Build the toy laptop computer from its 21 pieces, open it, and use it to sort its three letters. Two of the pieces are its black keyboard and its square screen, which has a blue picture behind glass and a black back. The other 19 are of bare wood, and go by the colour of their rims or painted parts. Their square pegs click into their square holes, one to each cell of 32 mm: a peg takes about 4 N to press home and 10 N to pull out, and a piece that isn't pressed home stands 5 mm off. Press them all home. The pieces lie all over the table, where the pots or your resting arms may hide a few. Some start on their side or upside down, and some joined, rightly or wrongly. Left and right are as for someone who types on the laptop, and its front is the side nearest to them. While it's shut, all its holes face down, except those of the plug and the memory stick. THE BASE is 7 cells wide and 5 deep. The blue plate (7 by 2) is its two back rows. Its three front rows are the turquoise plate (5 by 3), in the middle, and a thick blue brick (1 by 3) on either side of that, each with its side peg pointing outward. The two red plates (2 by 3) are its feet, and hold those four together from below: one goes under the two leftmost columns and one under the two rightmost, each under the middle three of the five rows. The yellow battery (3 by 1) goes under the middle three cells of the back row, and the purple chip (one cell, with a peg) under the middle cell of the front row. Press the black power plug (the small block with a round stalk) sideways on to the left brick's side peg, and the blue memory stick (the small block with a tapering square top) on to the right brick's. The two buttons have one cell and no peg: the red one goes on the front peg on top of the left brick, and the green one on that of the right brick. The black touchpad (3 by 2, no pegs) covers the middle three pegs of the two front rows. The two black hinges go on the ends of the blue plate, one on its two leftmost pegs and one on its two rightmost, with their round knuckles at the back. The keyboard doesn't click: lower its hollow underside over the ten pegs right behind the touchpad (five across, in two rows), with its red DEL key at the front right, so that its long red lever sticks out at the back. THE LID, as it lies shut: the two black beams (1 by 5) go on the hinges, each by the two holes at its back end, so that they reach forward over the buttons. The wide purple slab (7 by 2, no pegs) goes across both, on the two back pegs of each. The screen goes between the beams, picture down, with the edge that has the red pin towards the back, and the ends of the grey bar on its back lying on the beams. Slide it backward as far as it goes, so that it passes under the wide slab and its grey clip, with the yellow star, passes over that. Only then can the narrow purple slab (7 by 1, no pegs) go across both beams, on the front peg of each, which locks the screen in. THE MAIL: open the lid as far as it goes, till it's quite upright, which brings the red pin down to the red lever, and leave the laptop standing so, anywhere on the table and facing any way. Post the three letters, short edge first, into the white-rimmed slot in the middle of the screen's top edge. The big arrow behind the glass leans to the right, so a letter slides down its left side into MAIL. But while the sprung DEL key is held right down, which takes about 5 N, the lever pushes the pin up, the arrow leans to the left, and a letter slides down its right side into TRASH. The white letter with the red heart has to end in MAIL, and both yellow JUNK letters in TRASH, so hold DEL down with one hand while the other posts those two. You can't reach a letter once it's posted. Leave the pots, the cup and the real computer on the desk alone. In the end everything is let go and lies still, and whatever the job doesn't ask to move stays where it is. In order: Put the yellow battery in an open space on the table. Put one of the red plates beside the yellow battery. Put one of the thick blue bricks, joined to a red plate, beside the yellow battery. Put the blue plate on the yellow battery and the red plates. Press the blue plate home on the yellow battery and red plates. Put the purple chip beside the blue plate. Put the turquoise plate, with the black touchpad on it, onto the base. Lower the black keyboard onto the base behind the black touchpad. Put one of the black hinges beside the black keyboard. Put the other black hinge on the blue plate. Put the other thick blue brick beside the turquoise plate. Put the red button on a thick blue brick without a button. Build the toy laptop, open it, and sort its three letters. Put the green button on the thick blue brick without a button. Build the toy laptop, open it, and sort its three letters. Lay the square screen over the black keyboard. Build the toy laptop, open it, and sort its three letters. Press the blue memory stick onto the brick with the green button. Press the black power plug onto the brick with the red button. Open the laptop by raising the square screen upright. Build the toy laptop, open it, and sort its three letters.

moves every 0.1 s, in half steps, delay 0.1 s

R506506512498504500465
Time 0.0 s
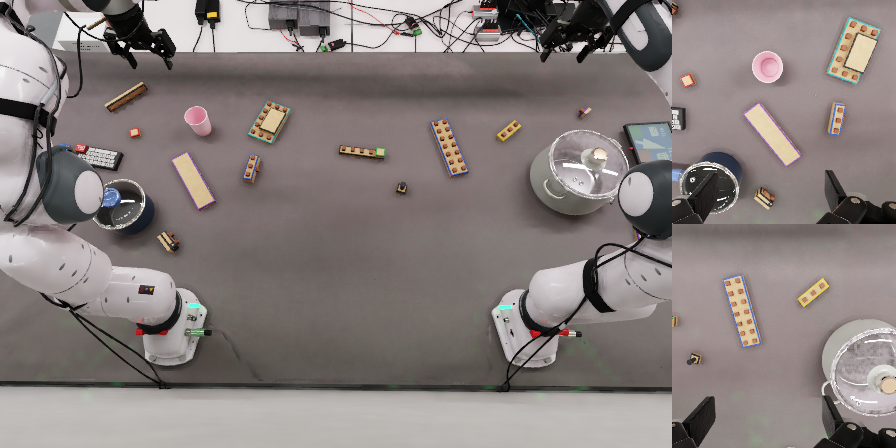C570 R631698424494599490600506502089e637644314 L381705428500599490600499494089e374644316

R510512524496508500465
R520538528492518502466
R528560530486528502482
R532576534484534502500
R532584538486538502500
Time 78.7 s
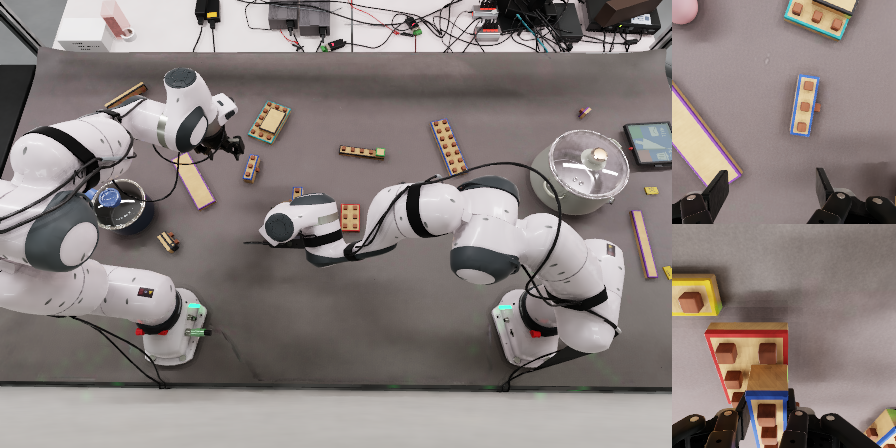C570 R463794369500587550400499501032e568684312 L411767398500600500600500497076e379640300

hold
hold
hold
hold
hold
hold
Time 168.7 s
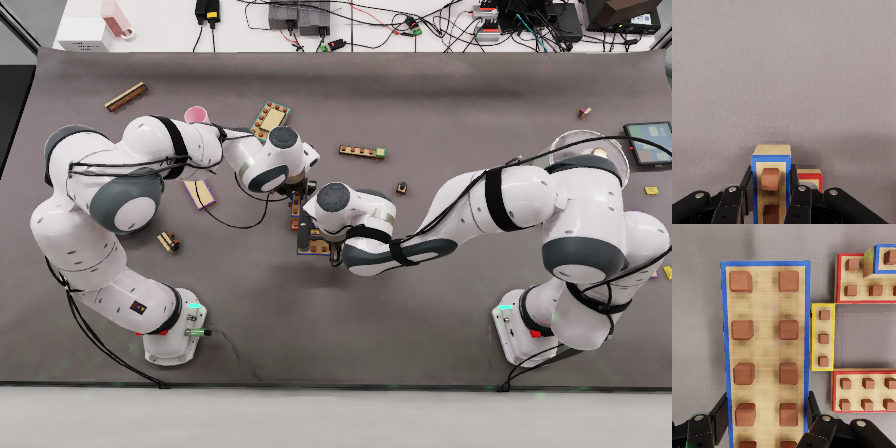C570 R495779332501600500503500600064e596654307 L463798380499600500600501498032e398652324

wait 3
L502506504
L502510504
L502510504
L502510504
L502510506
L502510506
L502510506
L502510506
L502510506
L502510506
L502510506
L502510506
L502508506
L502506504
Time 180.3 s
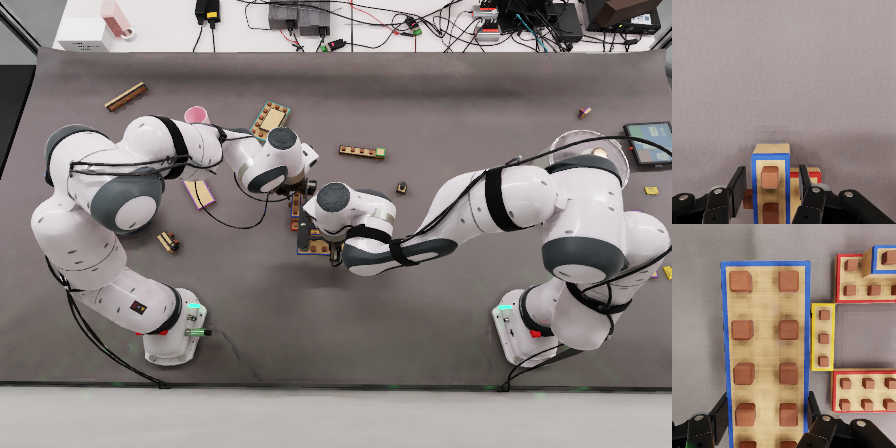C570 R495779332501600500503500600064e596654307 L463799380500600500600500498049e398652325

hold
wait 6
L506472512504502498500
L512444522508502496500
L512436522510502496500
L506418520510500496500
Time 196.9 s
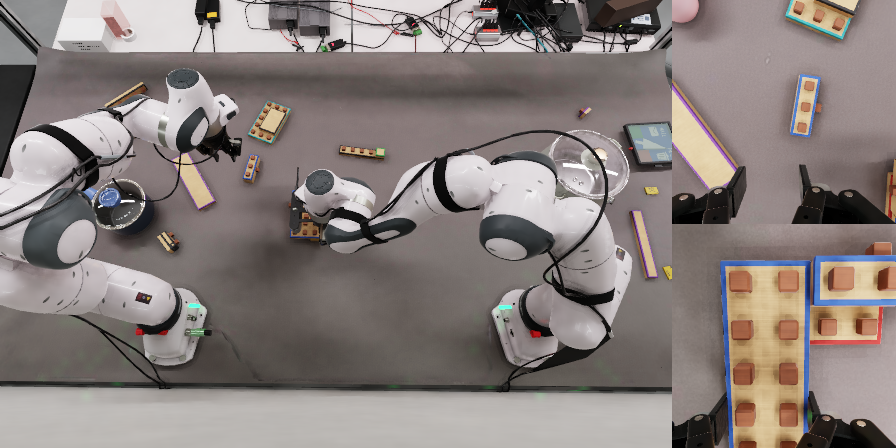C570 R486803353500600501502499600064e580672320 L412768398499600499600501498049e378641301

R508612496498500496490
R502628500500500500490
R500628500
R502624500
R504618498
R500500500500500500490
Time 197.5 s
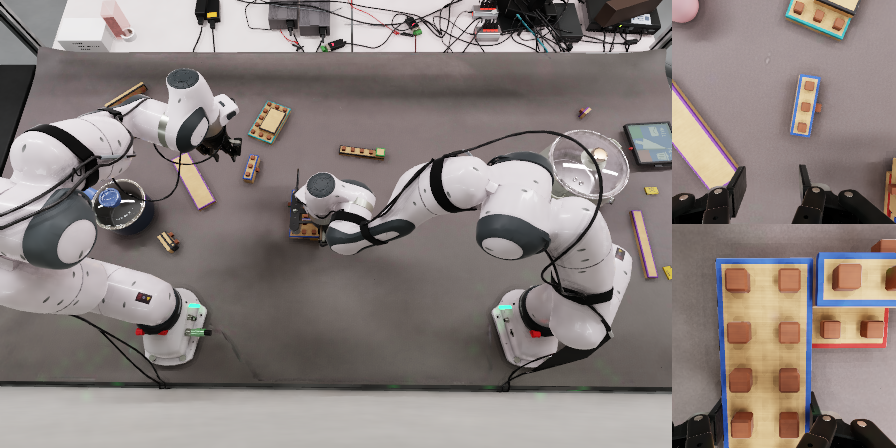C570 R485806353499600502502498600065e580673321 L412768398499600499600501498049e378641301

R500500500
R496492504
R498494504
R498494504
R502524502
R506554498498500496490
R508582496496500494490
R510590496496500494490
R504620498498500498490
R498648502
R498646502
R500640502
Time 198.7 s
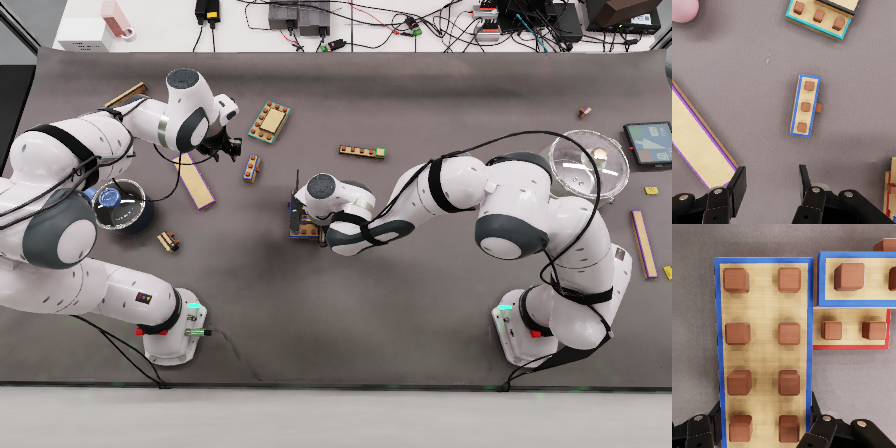C570 R484808354498600503502497600065e579674321 L412768398499600499600501498049e378641301

R500500500500500500490
R500500500
R504490498
R504490498
R504492498
R504492498500500500514
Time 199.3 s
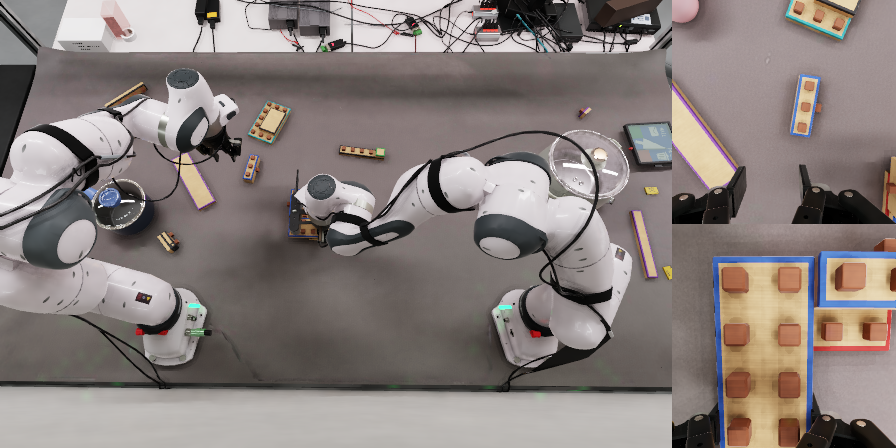C570 R484808354497600503502497600064e579674321 L412768398499600499600501498049e378641301

R504492498500500500512
R504492498500500500512
R504492498500500500507
R504492496
R504492496
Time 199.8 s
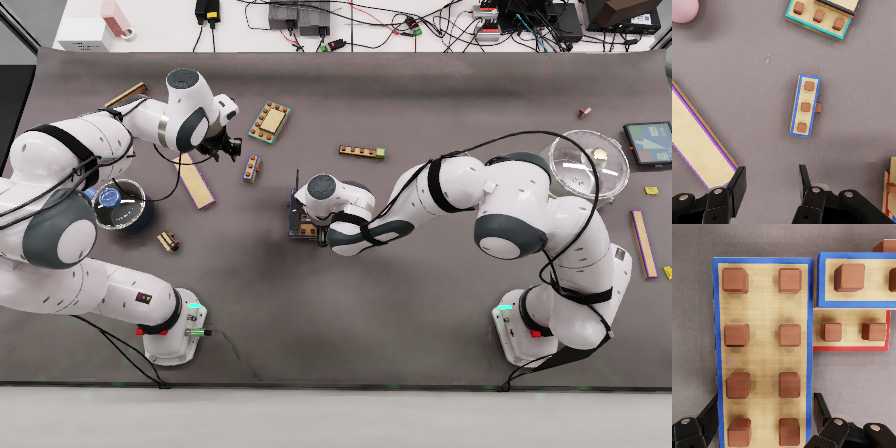C570 R484807354497600503502497600076e579674321 L412768398499600500600501498049e378641301

R506494496
R506494496
R506496494
R506496494
R506496494
R500472498
R496448502502500502500
R496434502
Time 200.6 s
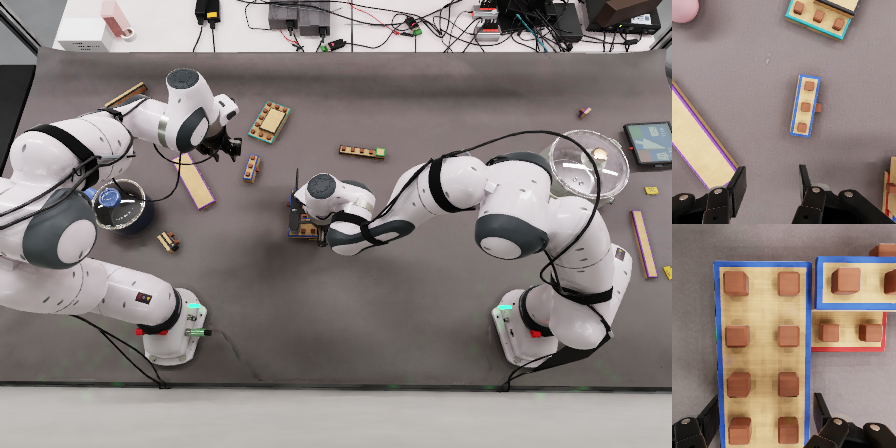C570 R483805354496600504502496600076e580673321 L412768398499600500600501498049e378641301

R502432500
R510436496
R512442494
R512452492
R512458492496500496500
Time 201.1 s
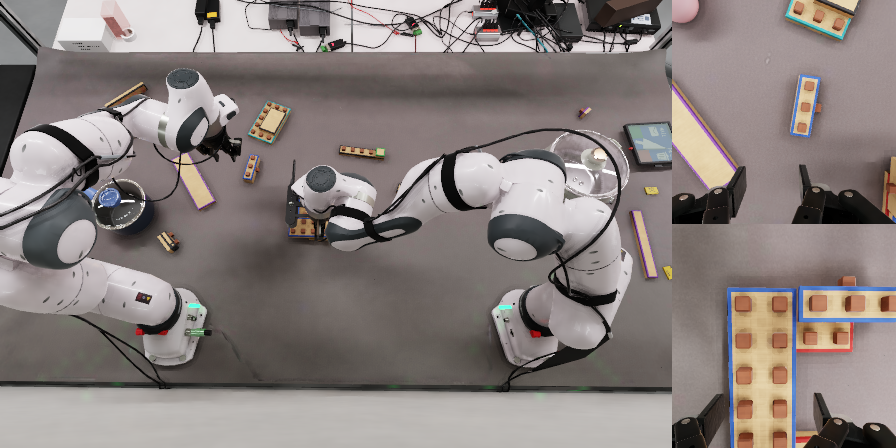C570 R482793355494600506502494600076e583668319 L412768398499600500600501498049e378641301

R518474488492502494500
R524486486490502490500
R528498482486502488500
R528504478486500488500
R518502480486500492500
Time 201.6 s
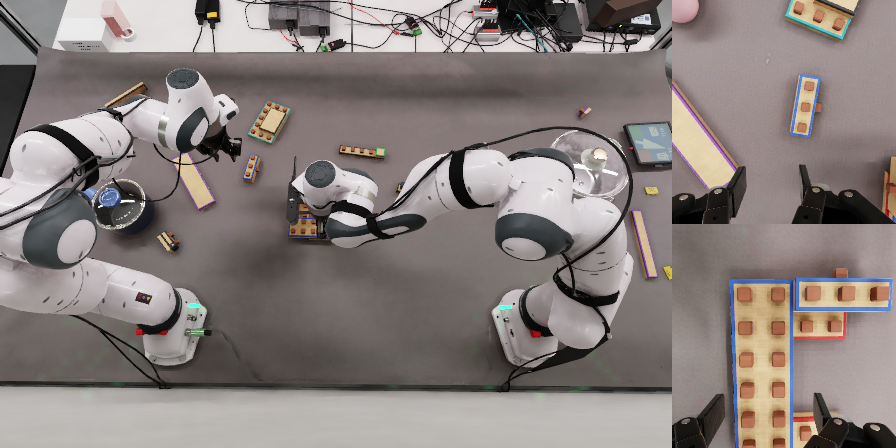C570 R485791355499600505503495600076e585666319 L412768398499600500600501498049e378641301

R510500482488500496500
R504498484490498498500
R502498484490498498500
R502498484490498498500
R502498484490498498500
R502498484490498498460
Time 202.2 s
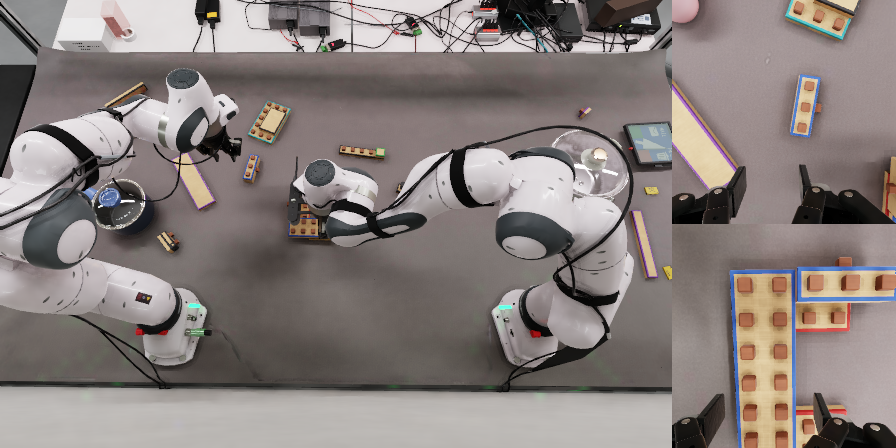C570 R486791355500600504503496600076e585666319 L412768398499600500600501498049e378641301

R502498484490498498460
R500498488492498498460
R498496494496498498466
R496496498498500500481
R496496500500500500491
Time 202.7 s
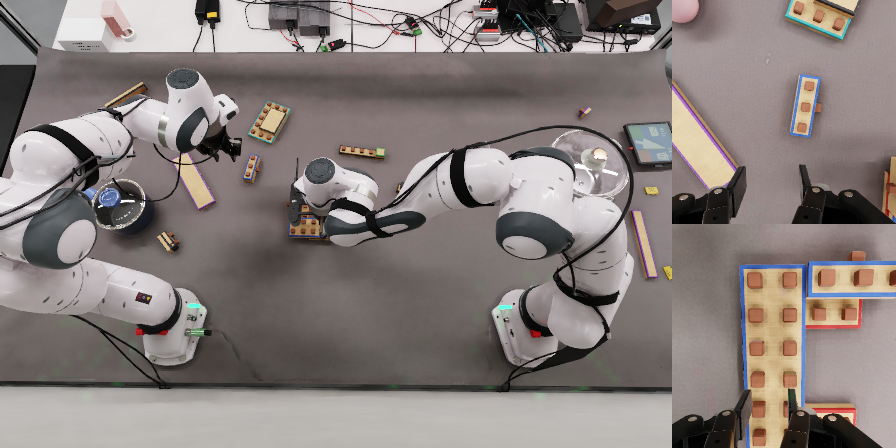C570 R487791353501600500503500600026e585666319 L412768398499600500600501498049e378641301

R496496500
R496496502
R496496502
R496496502
R496496500
R496496500
R496498500
R496498500
R496498500
R496498500
R496498500
R498510500
R500522498498500498500
R500526498
R498528498
R496528500
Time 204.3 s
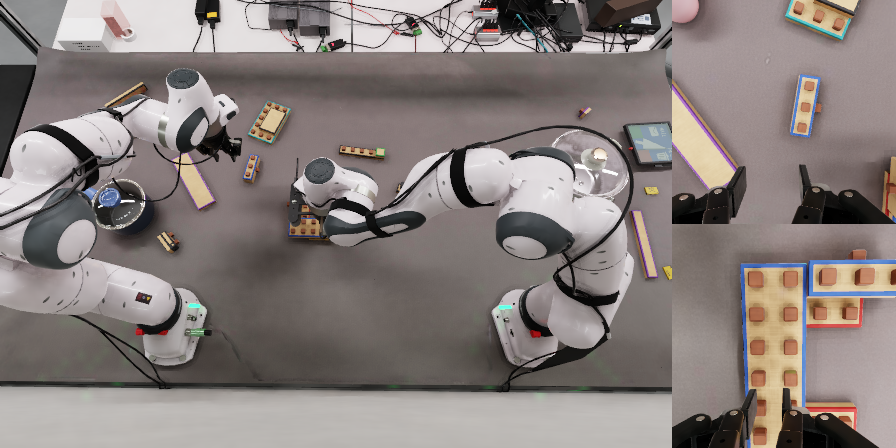C570 R487792353501600499503500600026e585667319 L412768398499600500600501498049e378641301

R494526502
R502550496498500498500
R510574492496500494500
R512586490494500494500
R506602494
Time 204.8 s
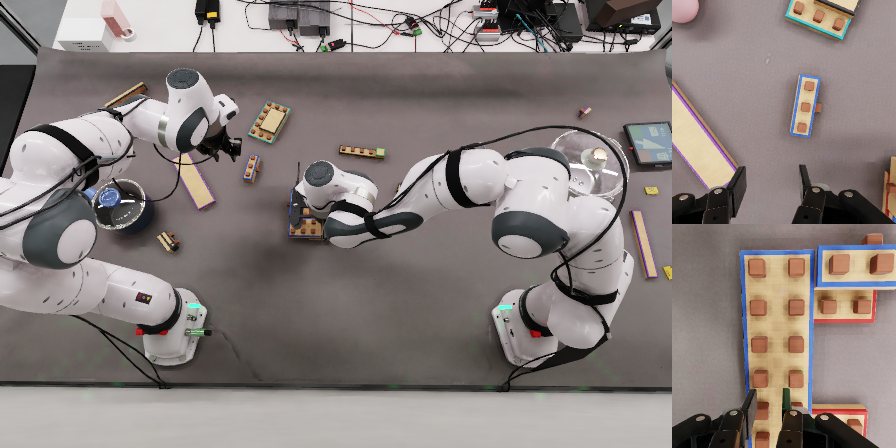C570 R489798351505600497503503600025e584668320 L412768398499600500600501498049e378641301

R498610502
R500500500
R500500500
R502496500
R502506500
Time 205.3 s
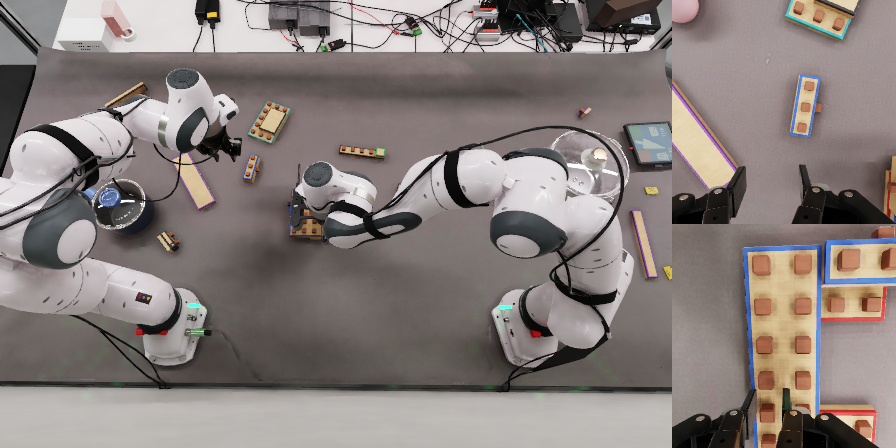C570 R489796351505600497503503600026e584668320 L412768398499600500600501498049e378641301

R502506500
R498502502500500502500
R496496506
R490492510502500504500
R486488514504500506500
R484488514504500508500
R484490516506498508500
R486500512504498506500
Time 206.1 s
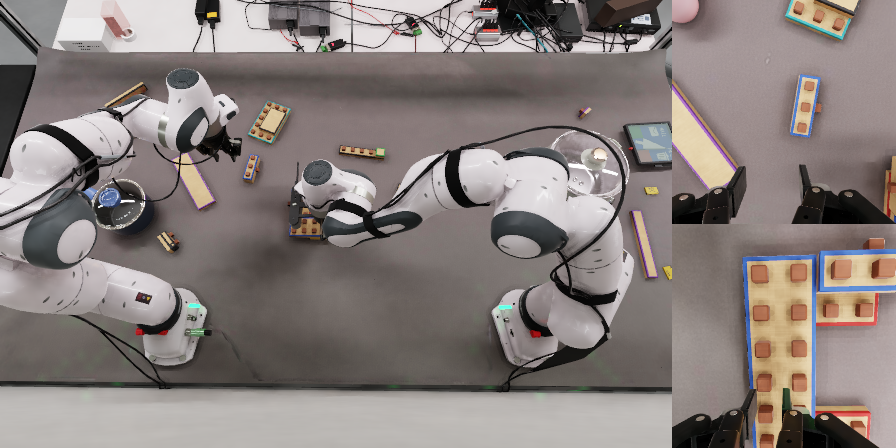C570 R488794352503600498503502600026e584668320 L412768398499600500600501498049e378641301

R490510510504498506500
R492516510
R492520510
R494522510
R494526510
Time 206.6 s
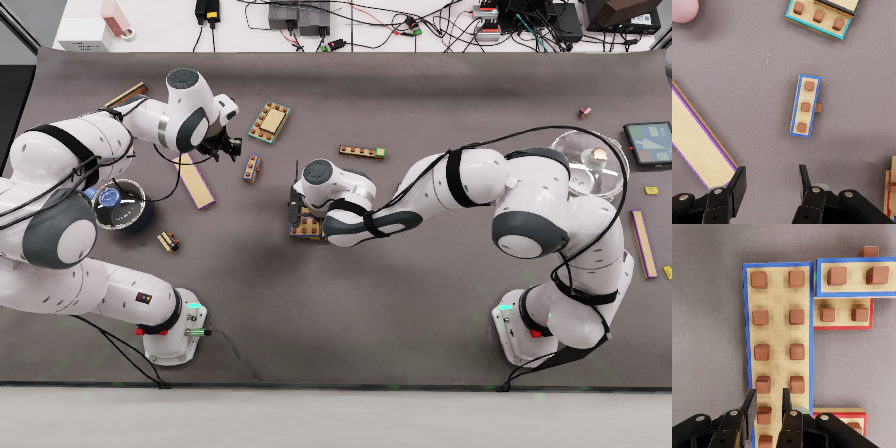C570 R487794352502600498503502600026e584668320 L412768398499600500600501498049e378641301

R502554504500500500500
R512580498498500496500
R516590496
R508604500
R500500500
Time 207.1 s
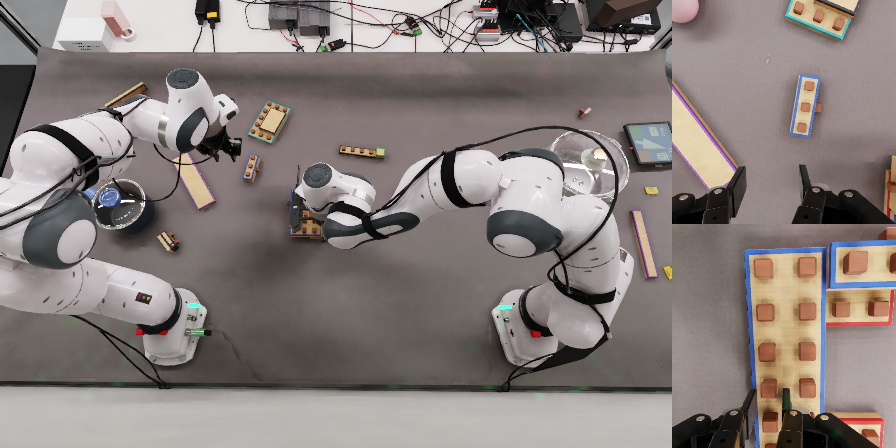C570 R488798350505600496503504600025e583669321 L412768398499600500600501498049e378641301

R500500500500500500500
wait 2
R498478504502500502500
R494456506
R522458496502500498500
R552470486498500492500
R572488486498500494500
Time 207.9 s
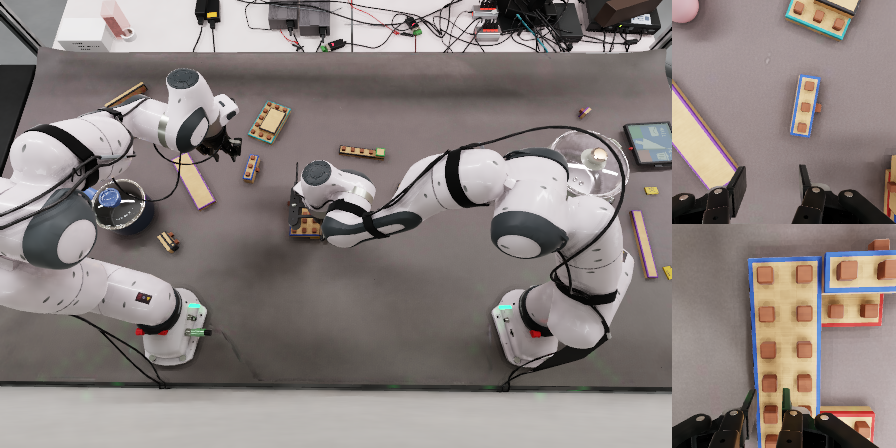C570 R489793350505600497502503600025e585667320 L412768398499600500600501498049e378641301

R584502492
R586506502502498500500
R578506508504498504500
R558504508504498508500
R544500514504498510500
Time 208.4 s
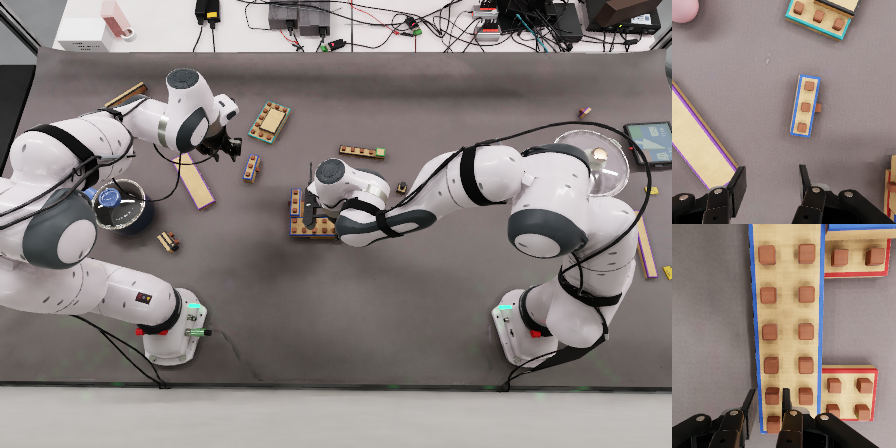C570 R502793351508600496502503600025e590662319 L412768398499600500600501498049e378641301

R532498518506498512500
R522498516504498512500
R514504514504500510475
R510508512504500510475
R504510508502500508477
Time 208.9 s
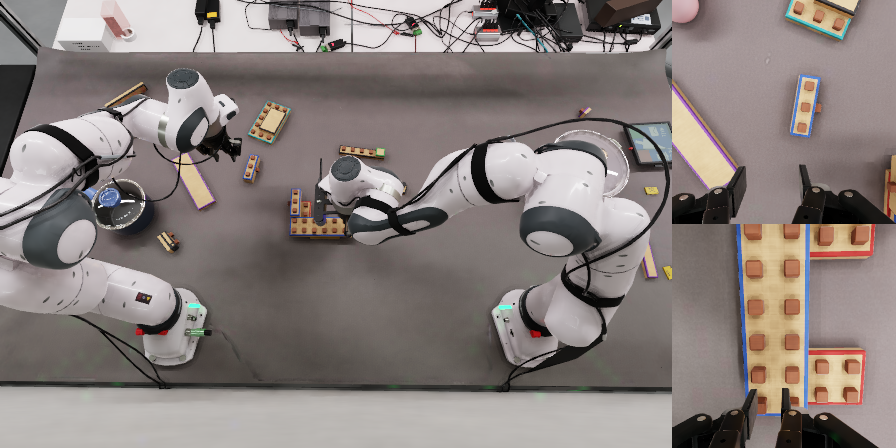C570 R505793354504600498501502600009e594659318 L412768398499600500600501498049e378641301

R502512506502498508491
R502516504502498506500
R500518504502500506500
R498518504502500506500
R496516506504500506500
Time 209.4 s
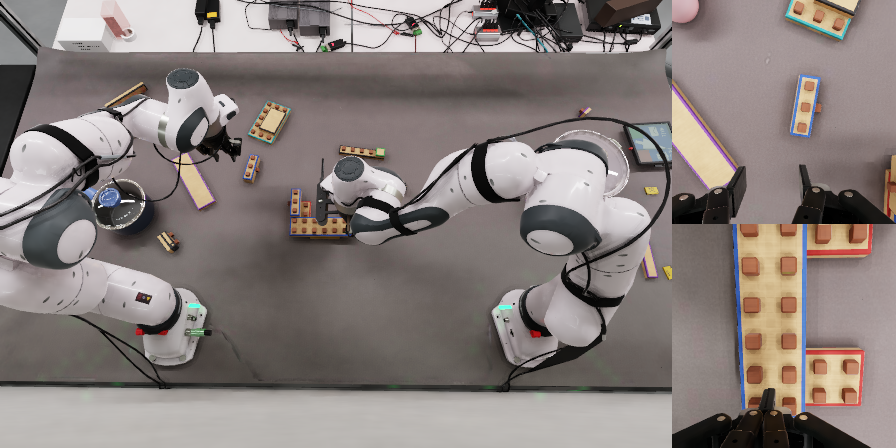C570 R506794354503600498501502600000e594659319 L412768398499600500600501498049e378641301

R496516508504500506500
R496514508504500506500
R498514508504500506500
R498514508
R498514508
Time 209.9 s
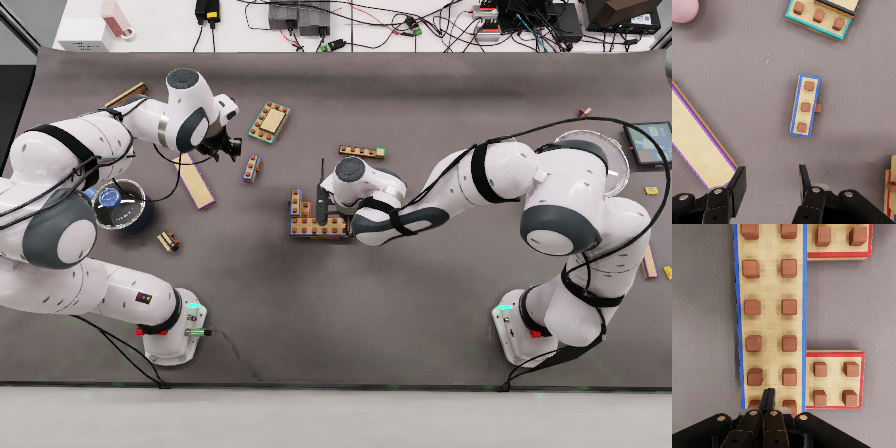C570 R505794354502600499501501600000e594659319 L412768398499600500600501498049e378641301

R500514508
R500514508
R500514508
R500514508
R500512508
R500512508
R500508506
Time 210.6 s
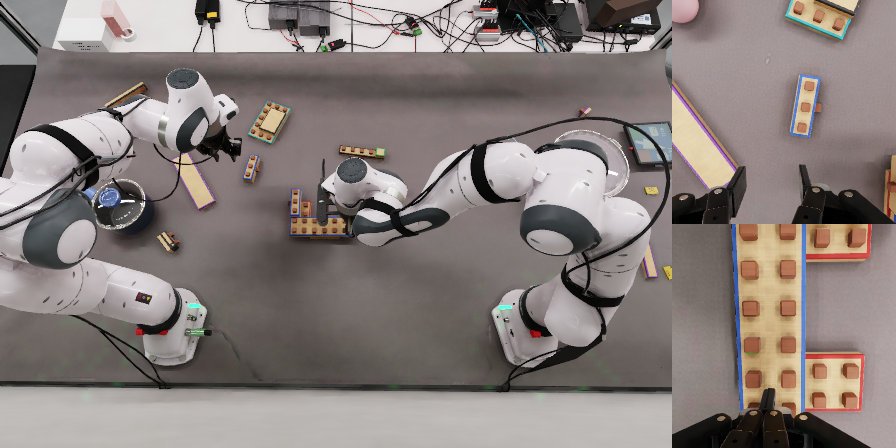C570 R505795354501600499501501600000e594659319 L412768398499600500600501498049e378641301

R500506506
R498504504
R498504504
R498504504
R498504504
R498506504
R500506504
R500504504
R502504504
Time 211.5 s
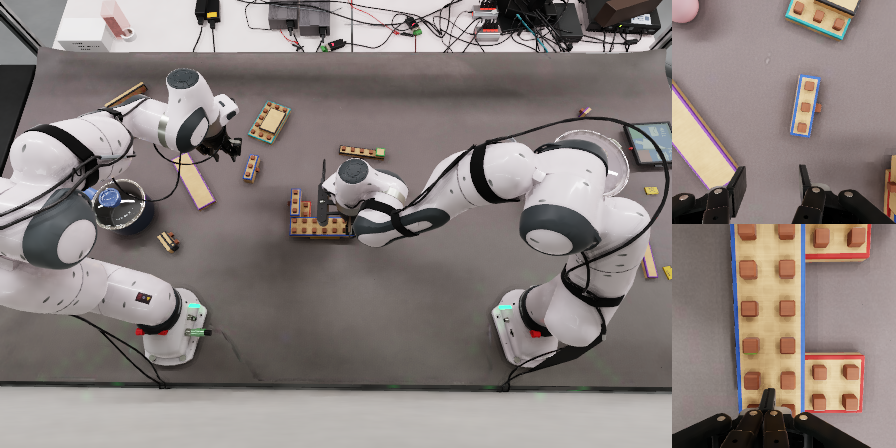C570 R505796354500600499501501600000e594660319 L412768398499600500600501498049e378641301

R500502504
R500502504
R506532500500500496500
R510560496498500494500
R514588494496500494500
R512584494498500494500
R500500500500500500500
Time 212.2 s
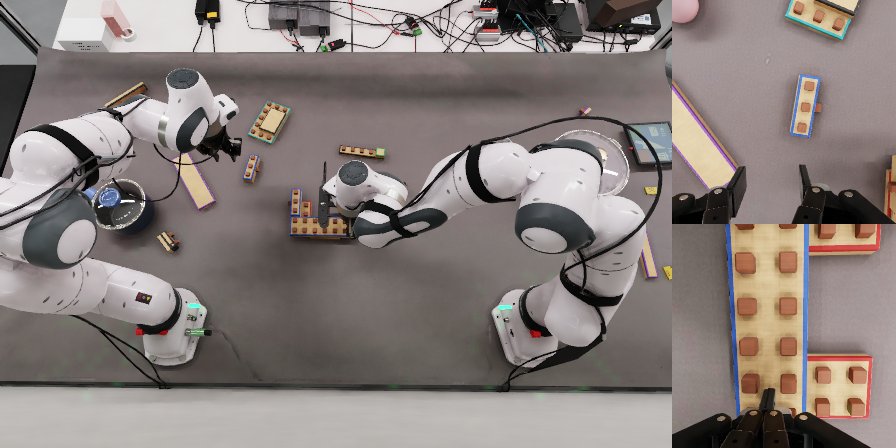C570 R506799354500600498501502600000e593661320 L412768398499600500600501498049e378641301

R500500500
hold
hold
R502504498
R502504498
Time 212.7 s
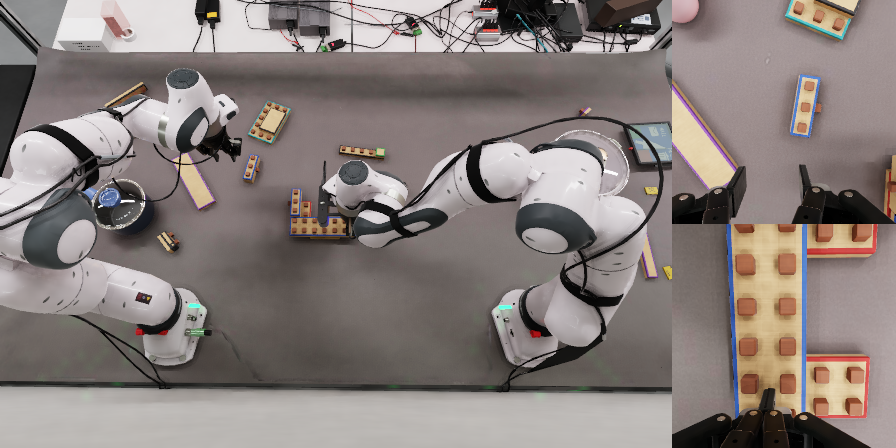C570 R506798354500600499501501600000e593660320 L412768398499600500600501498049e378641301

R504512496
R506518496
R508532494498500496500
R512544490
R512560490496500494500
R514576490496500494500
R512590490496500494500
R512606490496500494500
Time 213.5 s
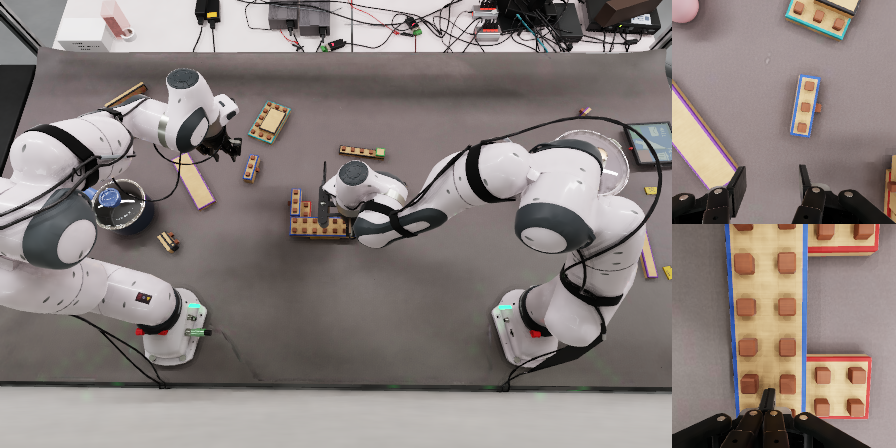C570 R506799354500600498501502600000e593661320 L412768398499600500600501498049e378641301

R500500500500500500500
hold
R502492498
R502492498
R502492498
R494470504502500502500
R484446510504500504500
R464442514502500506500
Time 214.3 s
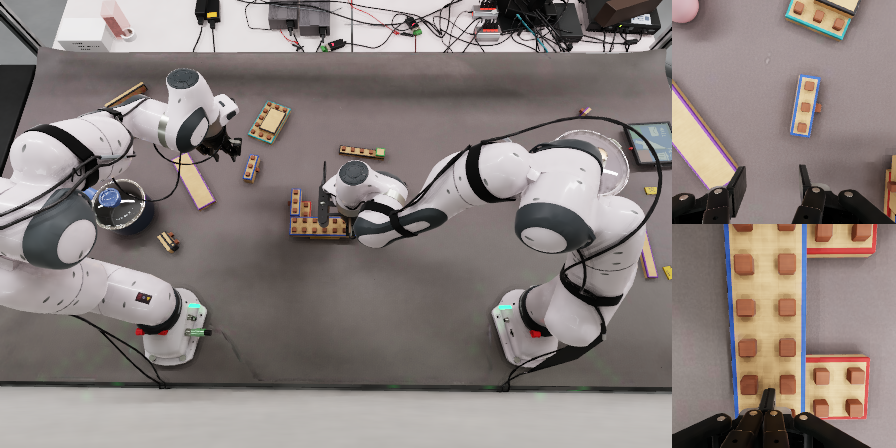C570 R505798355499600499501501600000e593661320 L412768398499600500600501498049e378641301

R446444518500500506500
R426458514
R414474508
R400488502
R392500500498502500500
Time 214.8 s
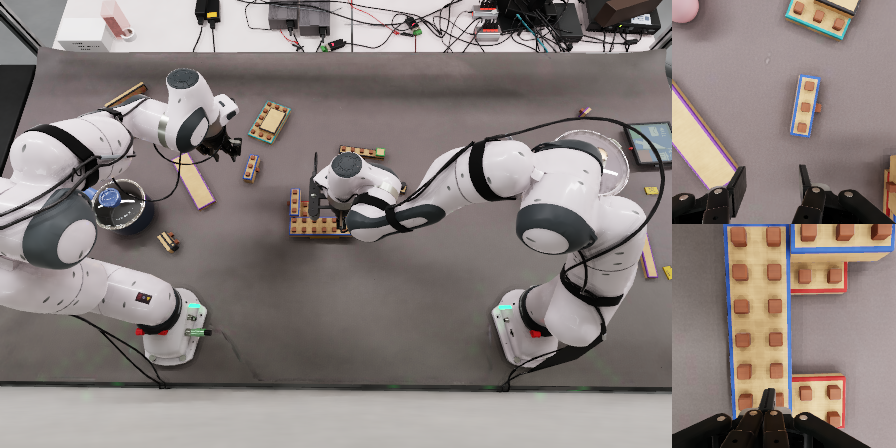C570 R495791358496600501501499600000e591662320 L412768398499600500600501498049e378641301

R386504498
R386504498
R386502502
R392500508
R416498510
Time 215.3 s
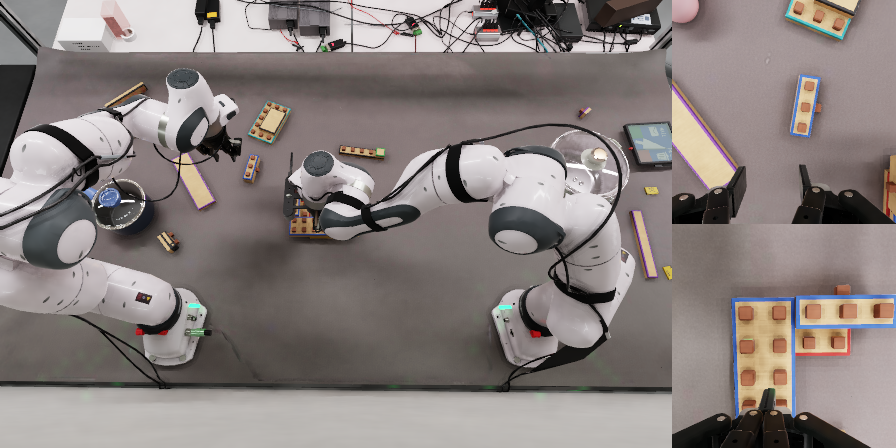C570 R477791357494600499500501600000e583671322 L412768398499600500600501498049e378641301

R434502504504502494500
R448504496504502492500
R468508486504502488500
R484510482504500486500
R494510486504500488500
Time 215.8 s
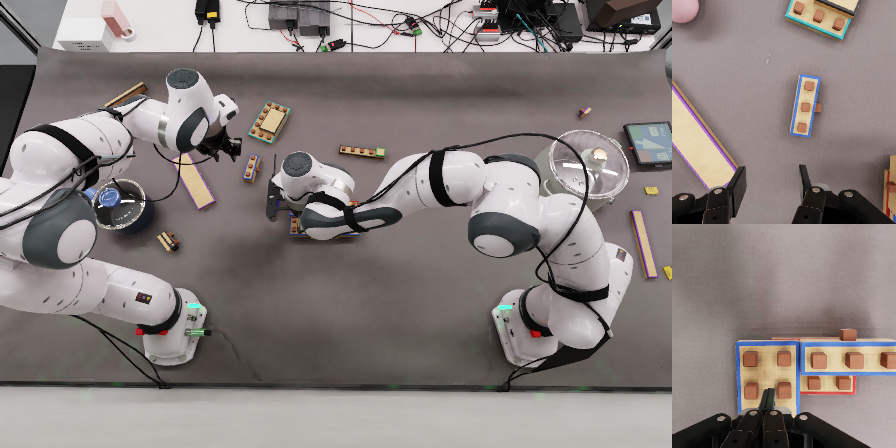C570 R469793355497600497500503600000e577679323 L412768398499600500600501498049e378641301

R496508494504502490500
R496506502504502494500
R494506506506502494500
R494506506506502496500
R492508504506502496500
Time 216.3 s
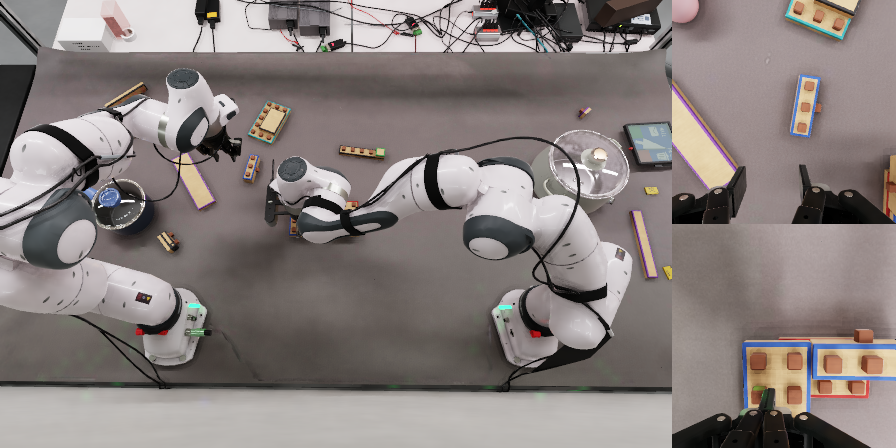C570 R469795354499600497499503600000e575681323 L412768398499600500600501498049e378641301

R492510506506502496500
R492514506506502496500
R492518506506502496500
R492518508506502496500
R490516508506502496500
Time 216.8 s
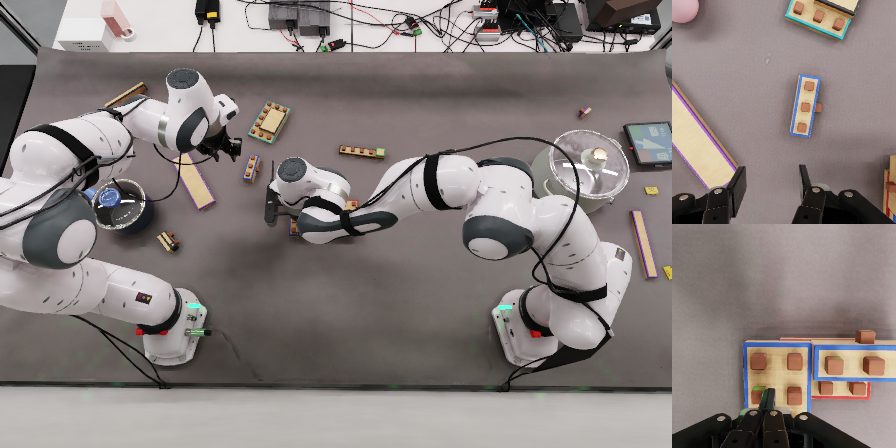C570 R469796353499600497499503600000e575681322 L412768398499600500600501498049e378641301

R490516508506502496500
R490516508506502496500
R490516508506502496500
R490516508506502498500
R490516508506502498500
R490516508506502498500
R490516508506502498500
R490516508506502498500
R492516508506502498500
R494516508
R496516506
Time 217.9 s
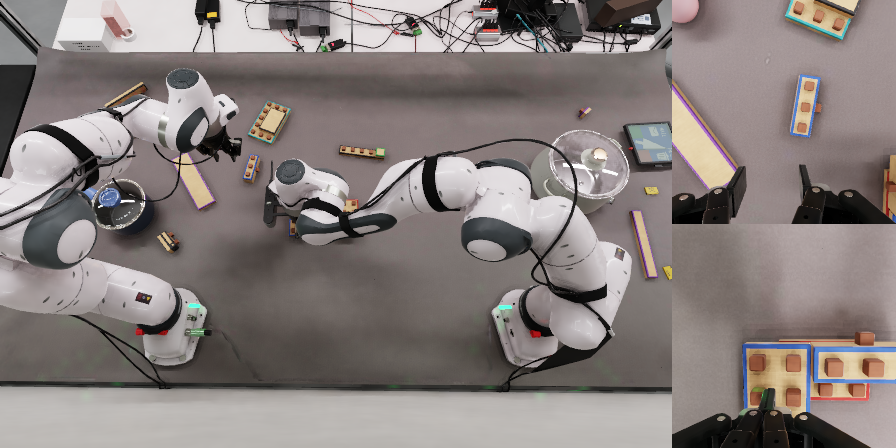C570 R469796354500600499500501600000e574681322 L412768398499600500600501498049e378641301

R496512502
R494506496
R494506496
R494506496
R494506496
R496506496
R496506496
R496506496
R496506496
R494506496
R494506496
R496510494
R496514494
R496516494
R496516494
R496516494
R494516496
R494516496
R494516496
R494516496
R494516496
R494516496
R494516496
R494516496
R494516496
R494516496
R494516496
R494516496
R494516496
R494516496
R500546494500502498500
R506576492498502496500
R512604490498502494500
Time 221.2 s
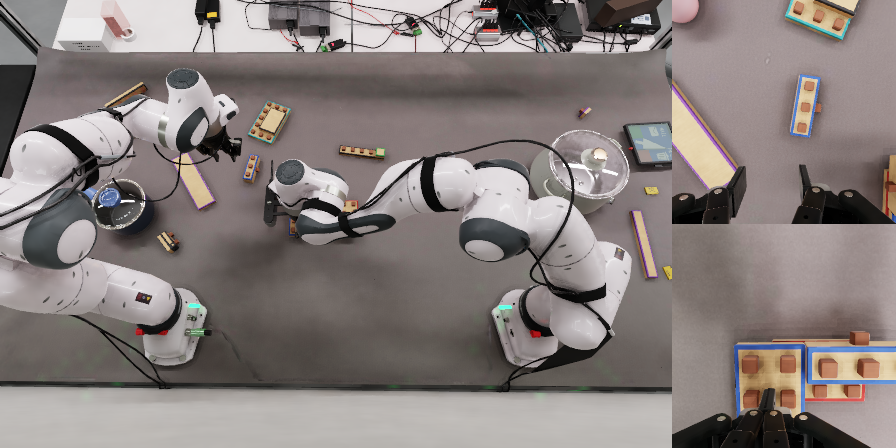C570 R469798355500600499500501600000e574682322 L412768398499600500600501498049e378641301

R514610490496500494500
R500500500500500500500
R500500500
R500490500
R500492500
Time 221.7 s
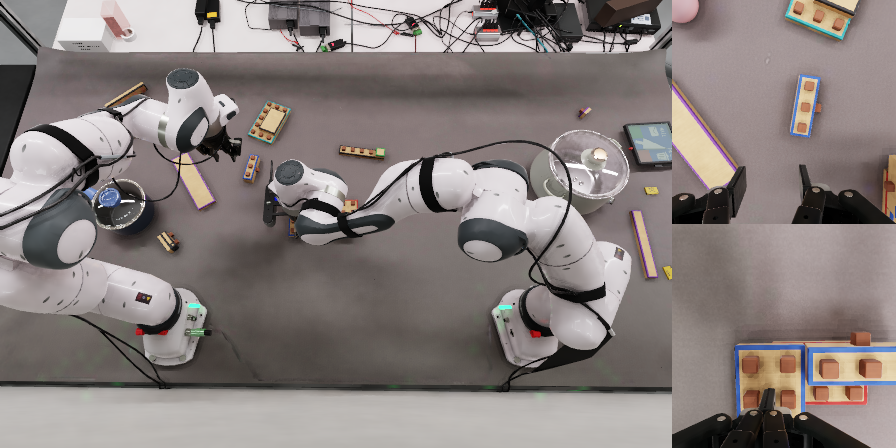C570 R468798355500600500500500600000e573683322 L412768398499600500600501498049e378641301

R500492500
R506478498
R512462494
R540466482500498494520
R568470470498498490520
